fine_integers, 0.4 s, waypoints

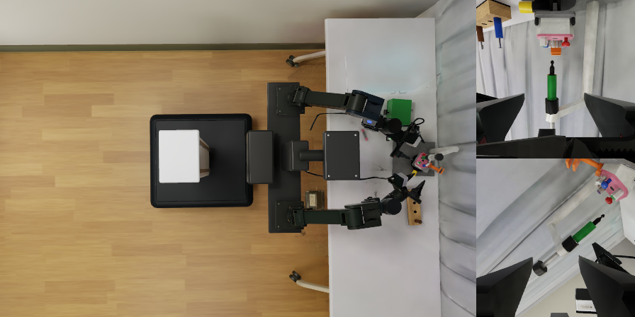R 496 -84 212, 77 64 -4, -46 50 -74, 55. L 509 37 168, 83 -54 -15, 55 84 0, 84. Camera -266 -50 1983, 2 2 -100, 100 1 2
49633,-8405,21160,-11143,11689,-1040,5537,50926,3703,16801,4936,16657,-4275,8392

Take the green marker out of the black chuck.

49479,-8425,21016,-14883,7352,-6472,5608,50132,4446,21963,5117,16795,-4310,8412
